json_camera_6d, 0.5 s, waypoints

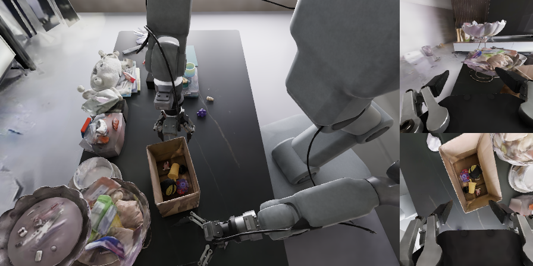R -83 28 779, -2 66 75, -100 -6 2, 85. L -74 321 645, -95 31 10, -21 -83 52, 100. Camera 894, 0 -56 -83
{"right": {"position": [-0.083, 0.028, 0.779], "rotation": [-0.057, 0.747, -0.662, -0.998, -0.056, 0.024], "gripper": 0.085}, "left": {"position": [-0.074, 0.321, 0.645], "rotation": [-0.244, -0.474, -0.846, -0.210, -0.826, 0.524], "gripper": 0.100}}

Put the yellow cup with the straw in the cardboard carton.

{"done": true}
